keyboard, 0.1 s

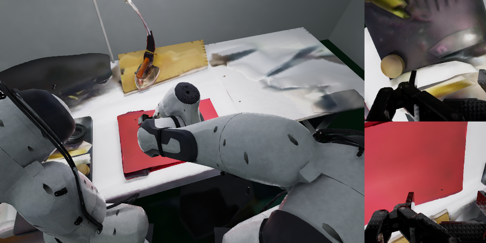R -105 726 490, -35 89 29, -94 -33 -11, 88. L -572 799 389, 12 98 -16, -98 15 13, 88. Camera 957, 0 81 58, 100 0 0

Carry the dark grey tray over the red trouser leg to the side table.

R> a33 f12 j1 L> a15 f8 s9 i1 e1 l2
